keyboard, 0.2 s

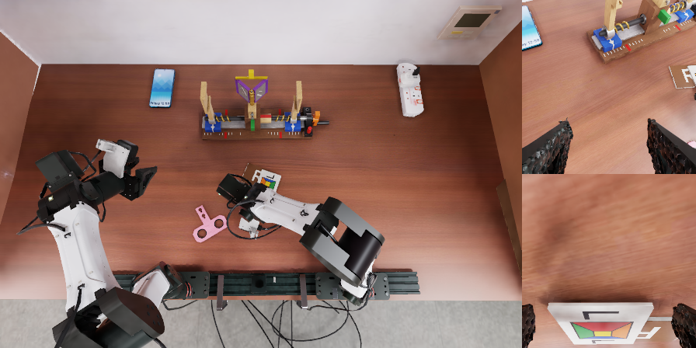R 3 885 216, 12 93 35, -95 0 32, 88. L -293 694 251, 43 64 64, 87 -10 -48, 51. Camera 903, 0 95 31, 100 0 0

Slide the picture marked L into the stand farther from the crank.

-
